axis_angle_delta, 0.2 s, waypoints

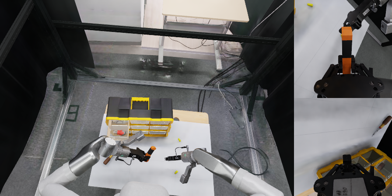R 314 -112 147, 3 59 -81, -24 79 56, 0. L 297 14 246, 7 -78 -62, -73 -47 50, 16. Camera 56 15 1346, 48 3 -87, 10 -99 2

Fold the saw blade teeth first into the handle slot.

right position: 0.0 0.0 0.0; rotation: -0.25 -0.74 -0.62 0.1
left position: 1.1 1.4 3.0; rotation: 0.30 -0.66 -0.69 6.1; gripper: 0.0
